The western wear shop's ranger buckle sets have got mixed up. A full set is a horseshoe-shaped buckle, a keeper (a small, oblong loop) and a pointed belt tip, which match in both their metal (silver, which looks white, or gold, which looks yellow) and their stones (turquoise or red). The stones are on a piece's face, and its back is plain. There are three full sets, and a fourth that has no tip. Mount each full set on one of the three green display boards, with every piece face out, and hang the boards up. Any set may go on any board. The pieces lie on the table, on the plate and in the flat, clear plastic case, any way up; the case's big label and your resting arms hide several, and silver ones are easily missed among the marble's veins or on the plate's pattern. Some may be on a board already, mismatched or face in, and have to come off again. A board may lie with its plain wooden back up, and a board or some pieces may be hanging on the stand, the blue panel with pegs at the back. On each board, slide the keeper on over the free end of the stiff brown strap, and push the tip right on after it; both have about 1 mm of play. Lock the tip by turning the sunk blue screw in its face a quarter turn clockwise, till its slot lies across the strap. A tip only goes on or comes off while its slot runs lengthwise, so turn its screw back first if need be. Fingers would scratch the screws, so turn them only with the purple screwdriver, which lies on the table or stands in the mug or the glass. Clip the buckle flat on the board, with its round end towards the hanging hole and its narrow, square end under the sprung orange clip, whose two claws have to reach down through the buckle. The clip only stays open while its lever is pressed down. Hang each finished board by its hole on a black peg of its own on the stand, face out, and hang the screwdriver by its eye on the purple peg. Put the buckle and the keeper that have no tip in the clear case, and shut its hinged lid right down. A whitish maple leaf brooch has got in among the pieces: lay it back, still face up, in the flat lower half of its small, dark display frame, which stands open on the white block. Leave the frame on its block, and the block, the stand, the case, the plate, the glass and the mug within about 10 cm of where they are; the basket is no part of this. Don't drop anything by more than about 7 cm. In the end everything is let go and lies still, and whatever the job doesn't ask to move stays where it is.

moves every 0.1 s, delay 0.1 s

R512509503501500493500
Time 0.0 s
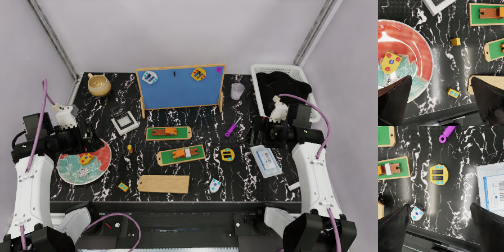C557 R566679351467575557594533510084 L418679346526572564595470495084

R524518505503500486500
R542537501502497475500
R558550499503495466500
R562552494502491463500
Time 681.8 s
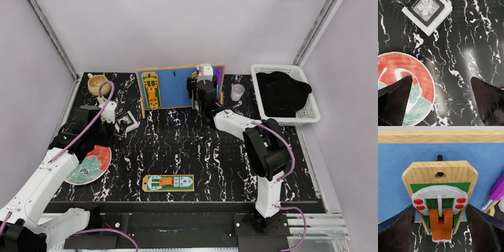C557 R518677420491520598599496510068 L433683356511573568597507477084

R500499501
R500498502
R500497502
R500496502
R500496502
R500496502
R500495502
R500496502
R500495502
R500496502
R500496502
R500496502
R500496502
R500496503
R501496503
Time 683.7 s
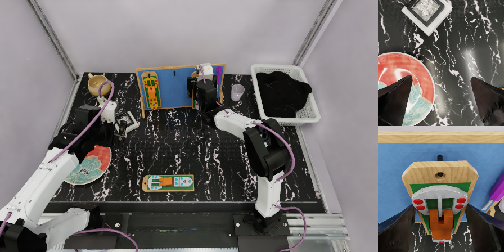C557 R518677420491521597599496510068 L433683356511573568597507477084

R502499502
R502499502
R502499502
R502499501
R502499501
R502499501
R501500503
R500502505500500500490
R500504508
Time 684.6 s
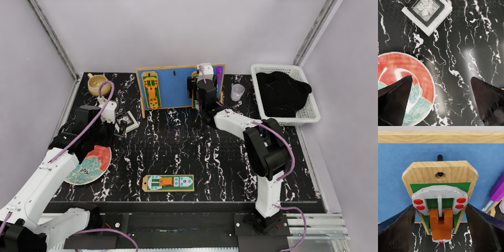C557 R518677421490520597599497511068 L433683356511573568597507477084

R499505509
R499506509
R499508508497500499490
R500509504497500498490
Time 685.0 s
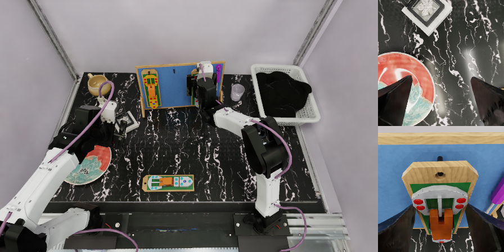C557 R517676424490518598599497511068 L433683356511573568597507477084

R500509501496499498490
R501510498496499498490
R501510498496500498490
R501510497496500498490
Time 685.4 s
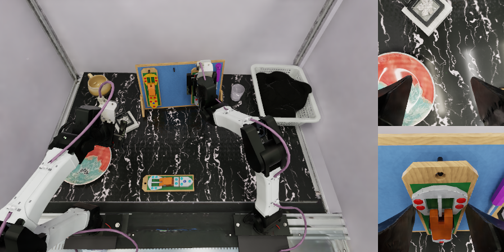C557 R517676425490517598599498511068 L433683356511573568597507477084

R501510497496500498490
R501510497496500498490
R500510497496500498490
R499509496496500498490
R498507494497500499490
R499504491
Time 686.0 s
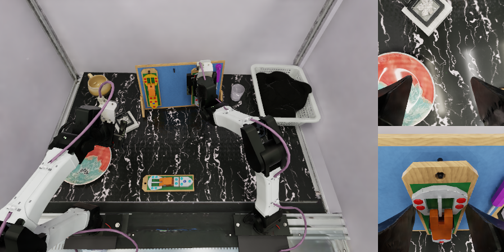C557 R517677425490519598599497511068 L433683356511573568597507477084

R499499488500500500490
R499496484
R499494481502500501490
R501494476501500500490
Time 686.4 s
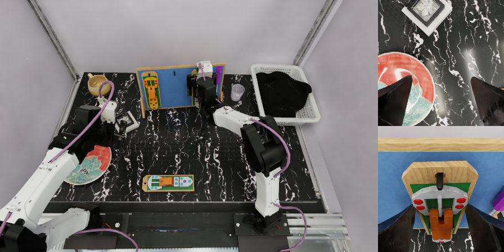C557 R518678424490520597599496511068 L433683356511573568597507477084

R503495474499500499490
R504499474494501499490
R504504475489502499490
R502501479490503500490
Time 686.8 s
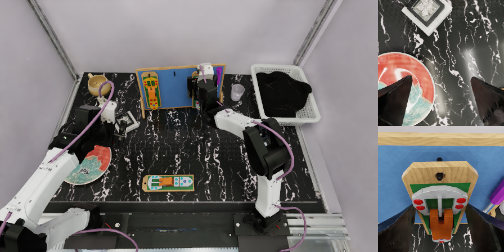C557 R518677421489521597599496512068 L433683356511573568597507477084

R501498483492503502490
R500498487494503502490
R500498488495502501490
R501498488496502501490
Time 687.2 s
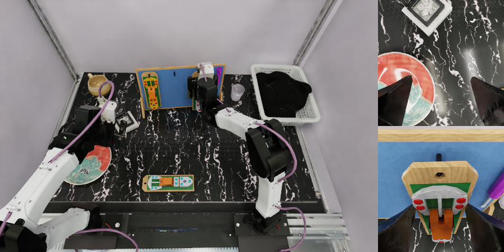C557 R518677419490525596599497511068 L433683356511573568597507477084

R501498488497502501490
R501498488497502501490
R500498488497502501490
R501498489498502500490
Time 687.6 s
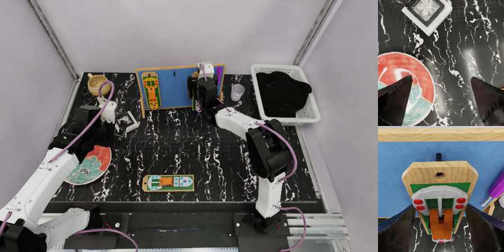C557 R518677419490526596599498511068 L433683356511573568597507477084

R501500492
R500506494
R498516496496499498490
R497521496495498498490
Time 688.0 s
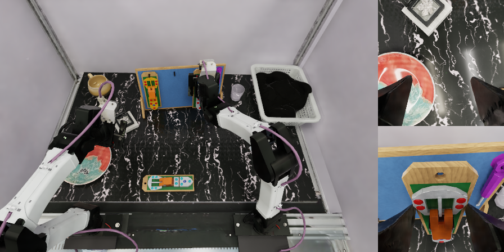C557 R519671417493524597600500508068 L433683356511573568597507477084

R498520497495498498490
R499518498496498498490
R498515499497498498490
R498511501498498499490
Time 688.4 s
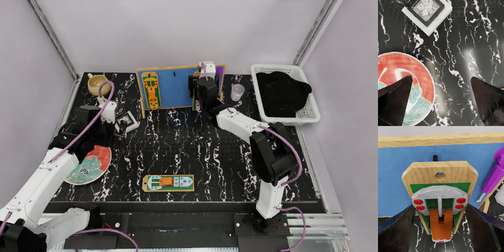C557 R519674416493526596600499508068 L433683356511573568597507477084

R498509501
R498507502
R499506502
R500503501
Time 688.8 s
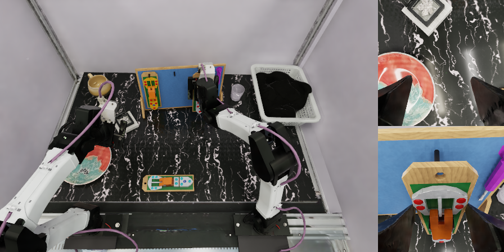C557 R519676416492527596600498509068 L433683356511573568597507477084

hold
R501497501
R501497501
R501497501
R501497501
R501497501
R500496501
R499496500
R499496500
R500496500
R500496501
R500497501
R499496500
R499496500
R499496500
R500497501
R500497501
R500497501
R500497501
R500497501
R500497500
R499497500
R500497500
R500497501
R500497501
R499497500
R500497500
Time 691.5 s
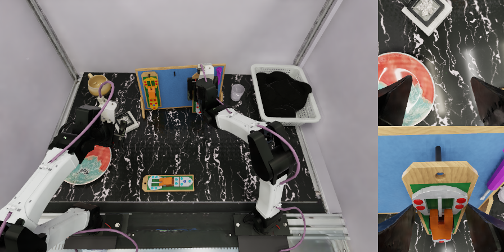C557 R518677416492528596600498509068 L433683356511573568597507477084

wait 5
R501499501
R502498502500501500490
R502498504
R500498505
R500502505
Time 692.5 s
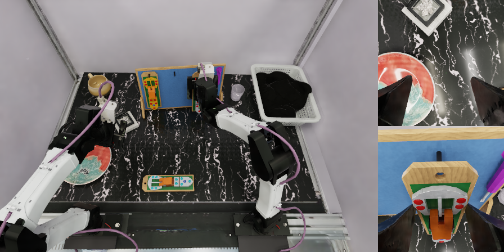C557 R518675417491527596600499509068 L433683356511573568597507477084

R500508504
R501513504497500498490
R502515504496500498490
R502517505496500498490
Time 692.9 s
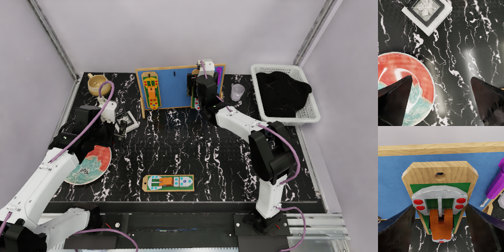C557 R517672418491524597600500509068 L433683356511573568597507477084

R502519506496500498490
R503521506495501497490
R503523506495501497490
R504523505495501497490
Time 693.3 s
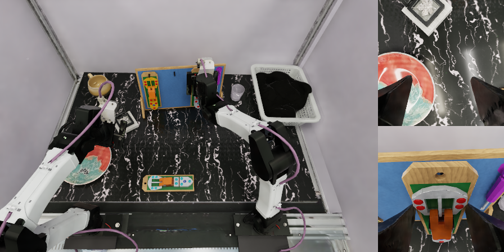C557 R517670419491524597600500510068 L433683356511573568597507477084

R504524504495501497490
R504524503495501497490
R504523503495501498490
R504523503495501498490
R504522503495501498490
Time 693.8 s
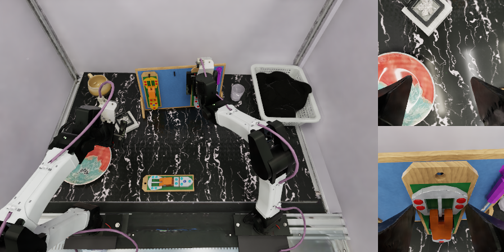C557 R517671419491524597600500510068 L433683356511573568597507477084

R504522502495501498490
R504520500496501498490
R504513499497501499490
R503506498
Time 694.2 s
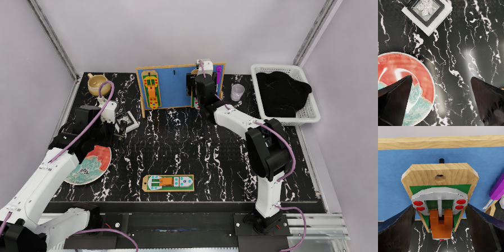C557 R517675420491526596600499509068 L433683356511573568597507477084

R503504497
R502504498
R502504498
R502504498
R502503498
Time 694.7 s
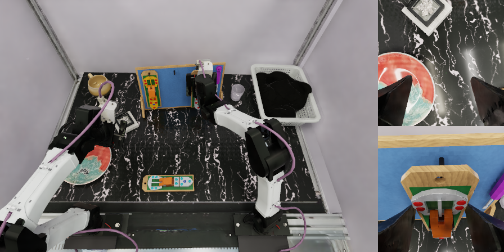C557 R517676420491527596600498509068 L433683356511573568597507477084

R501502498
hold
R498494500
R498494500
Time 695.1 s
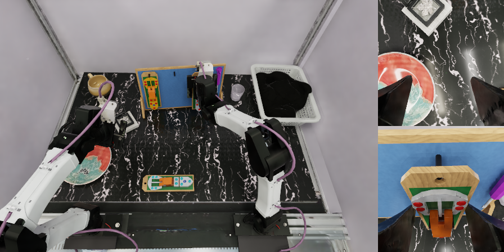C557 R518678420492529595600498509068 L433683356511573568597507477084

R498494500
R498494500
R498494500
R498495500
R498495500
R498495500
R498494500
R498494500
R499493501
R499492501
R499491502
R499490502
R499490502
R499490502
R499490502
R499490503
R499490503
R499491502
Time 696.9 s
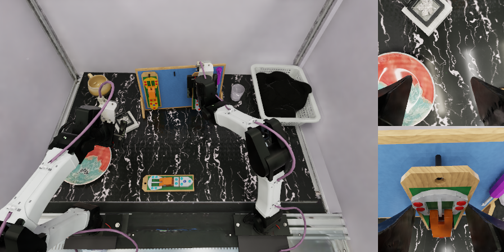C557 R518678420492529595600498509068 L433683356511573568597507477084

R499492502
R499492502
R499492502
R499492503
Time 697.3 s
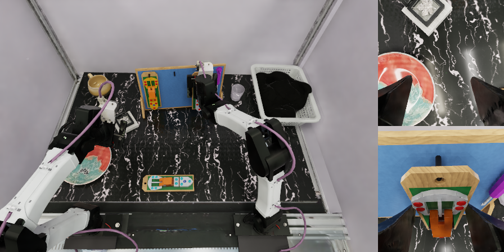C557 R518678420492530595600497509068 L433683356511573568597507477084

R499492503
R500492503
R499492502
R499493502
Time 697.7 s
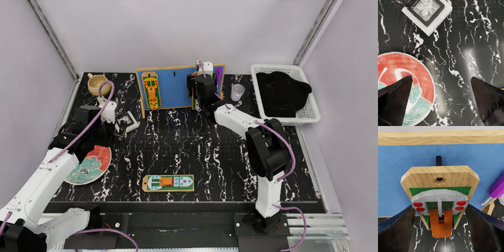C557 R518677420492530595600497509068 L433683356511573568597507477084

R499493502
R499493502
R499493503
R499492503
R497491503
R495490503502499501490
R495490502
R497490503
R497490503503499501490
R497490503503499501490
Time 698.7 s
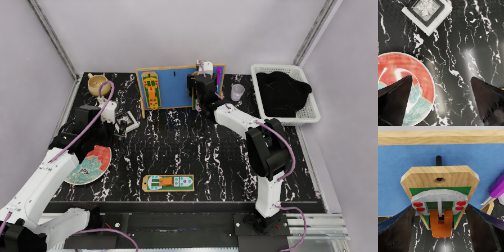C557 R518677420492531595600497509068 L433683356511573568597507477084

R497490503503499501490
R497490503503499501490
R497491503503500501490
R497491504503500501490
R497490504503500502490
R497491503503500502490
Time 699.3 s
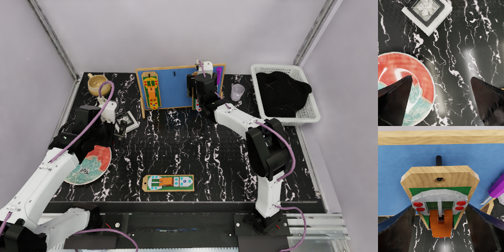C557 R518677420492532595600497509068 L433683356511573568597507477084

R498490503503500502490
R500489504503500501490
R500488504503500501490
R500488505503500502490
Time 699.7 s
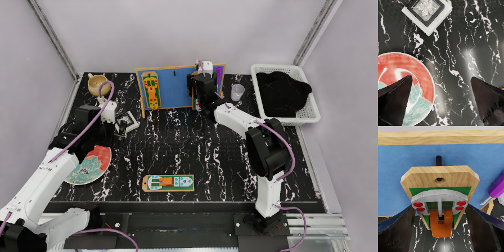C557 R518677420493532594600497509068 L433683356511573568597507477084

R500487505504500502490
R499486505504500502490
R499486505504500502490
R499486505504500502490
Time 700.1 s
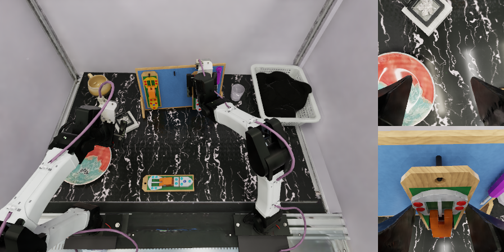C557 R518677420493532594600496509068 L433683356511573568597507477084

R499486505504500502490
R499486504505500502490
R499487504505500502490
R499487504505500503490
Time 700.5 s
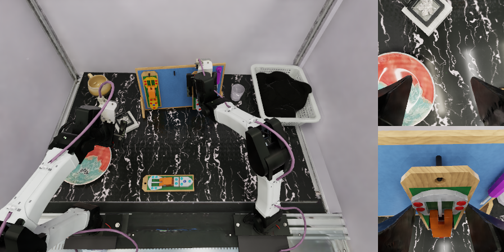C557 R518677420493533594600496509068 L433683356511573568597507477084

R499487504505500502490
R499487504505500502490
R498487504505499502490
R498486504504499502490
R498486504504499502490
R496485504504499503490
R495484505505499503490
R495484505505499503490
R496484505506499503490
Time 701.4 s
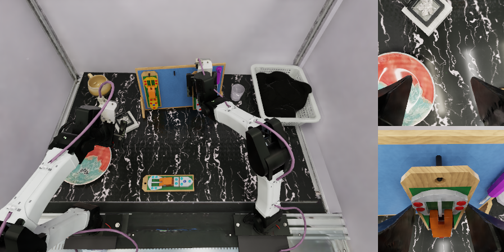C557 R518677420493534594599495509068 L433683356511573568597507477084

R496484506506499504490
R496484506506499504490
R496484506506499504490
R495484505506499504490
R495484505506500504490
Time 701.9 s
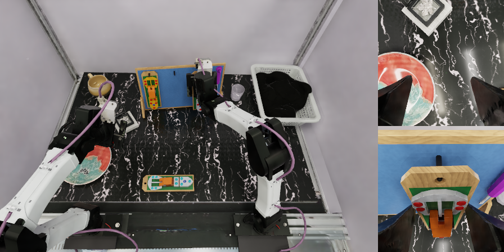C557 R518677420493534594599495509068 L433683356511573568597507477084

R496484505506500504490
R497484506506500504490
R498485506506500504490
R497485506506500504490
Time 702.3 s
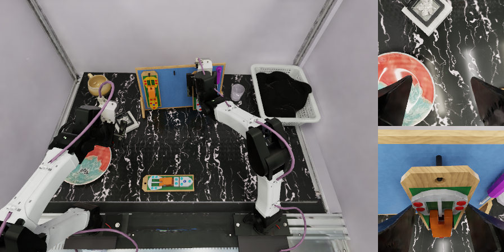C557 R518677420493535594599495510068 L433683356511573568597507477084

R496485505506500503490
R496485505506500503490
R497485505507500503490
R498489502505500502490
R498492498503500501490
R499496494501500500490
R501499490499500499490
R500498489499501501490
R499497487498502503490
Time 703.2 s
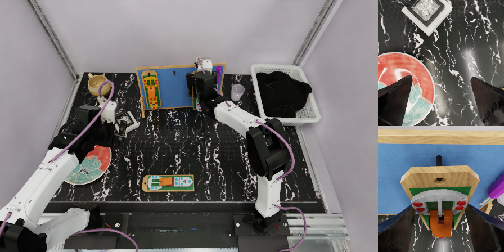C557 R518677420492535593599495510068 L433683356511573568597507477084

R499497488498502503490
R499496490499502503490
R499496492
R499496493
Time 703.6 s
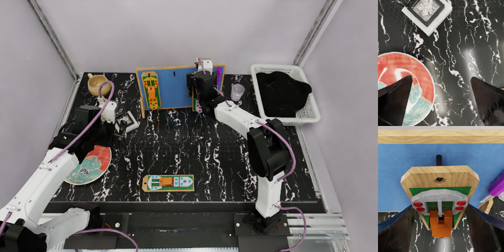C557 R518677419493537593600497509068 L433683356511573568597507477084

R500495493
R500496493
R500496493
R500496495
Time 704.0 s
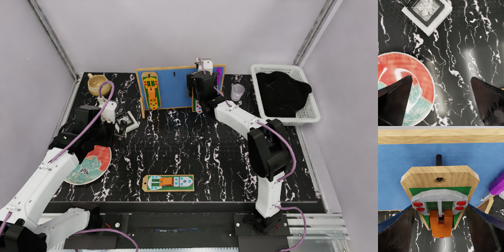C557 R518677418493538592600497509068 L433683356511573568597507477084

R500496497
R500496499
R500495501
R501495503
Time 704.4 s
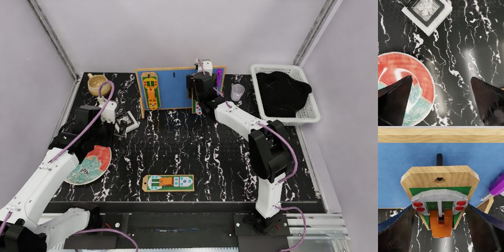C557 R518677416493539592600497509068 L433683356511573568597507477084

R501496504503501501490
R501495504503501501490
R501496504503501501490
R501506503
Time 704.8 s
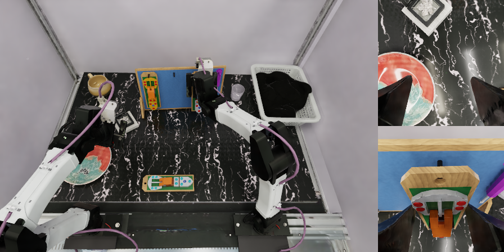C557 R517670416492532595600500508068 L433683356511573568597507477084

R502540501490499495490
R501566499482499491490
R501571498481498490490
R500568496481498490490
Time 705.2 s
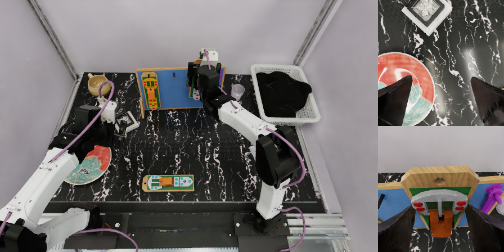C557 R517660418492521598600505507068 L433683356511573568597507477084

R501555495484498492490
R502539494488498494490
R502528494491499496490
R504522494492499496490
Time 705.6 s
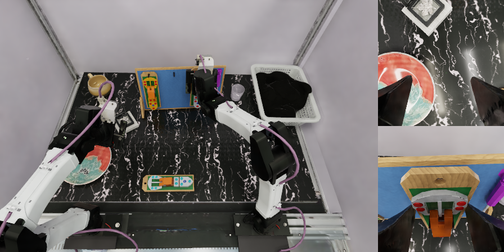C557 R517670418493530595600500508068 L433683356511573568597507477084

R507519495493500496490
R507514496494500497490
R507510497496501498490
R507508498497501498490
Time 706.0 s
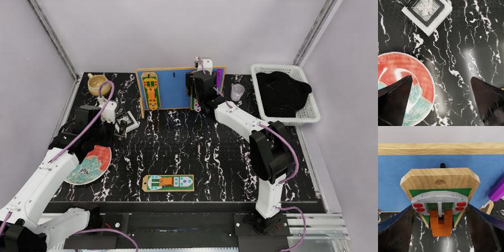C557 R517674416492536593600498509068 L433683356511573568597507477084

R507504499
R506501500
R506500501
R506499501
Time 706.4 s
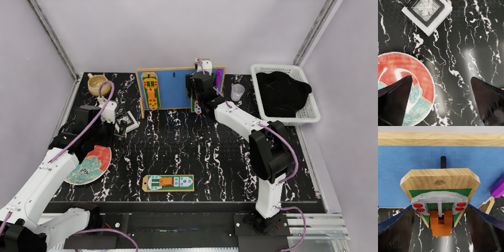C557 R517676416492538592599498510068 L433683356511573568597507477084

R505499501
R505499501
R505498501
R505498501
R503496501
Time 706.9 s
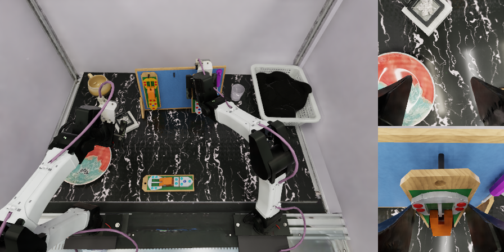C557 R518677416492539592600497509068 L433683356511573568597507477084

R499494500
R499494501
R499494501
R499494501
R499494501
R499494501
R499494501
R499494501
R500494501
R499494501
R500494501
R500494501
R499494501
R499495501
R499495501
R499495501
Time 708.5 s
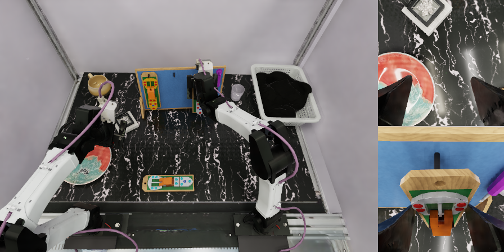C557 R518677416493539592600497509068 L433683356511573568597507477084

R499495501
R498496500
R496497499500500500490
R496497499
R497497499
R498497500
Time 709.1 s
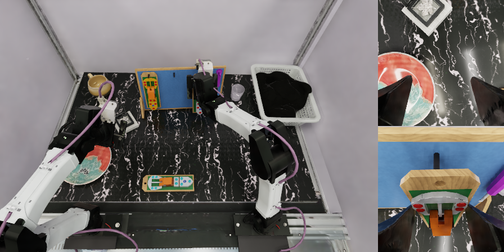C557 R519677416494539592600497508068 L433683356511573568597507477084

R498497500
R498497500
R498497500
R498497500
R498497500
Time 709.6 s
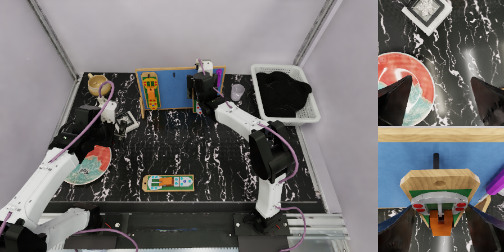C557 R519677416495539592600496507068 L433683356511573568597507477084

R498499500
hold
R498501500
R498501500
